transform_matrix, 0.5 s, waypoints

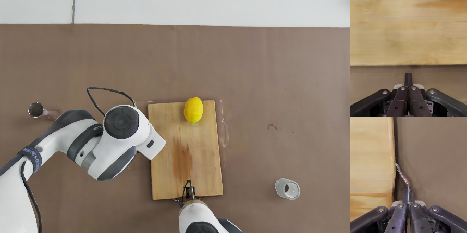R 289 -51 13, 0 0 -100, -100 -6 0, 3. L 517 108 37, -1 -1 -100, -100 -6 1, 0. Camera 462 12 856, 14 -2 -99, 0 -100 2
right matrix: 0.061 -0.998 0.003 0.289 -0.998 -0.061 0.001 -0.051 0.000 -0.003 -1.000 0.013; gripper: 0.003
left matrix: 0.057 -0.998 -0.007 0.517 -0.998 -0.057 -0.005 0.108 0.005 0.007 -1.000 0.037; gripper: 0.000

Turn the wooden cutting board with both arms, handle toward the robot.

right matrix: 0.071 -0.997 0.005 0.293 -0.997 -0.071 0.002 -0.049 -0.002 -0.005 -1.000 0.015; gripper: 0.000
left matrix: 0.064 -0.998 0.000 0.514 -0.998 -0.064 0.005 0.111 -0.005 0.000 -1.000 0.037
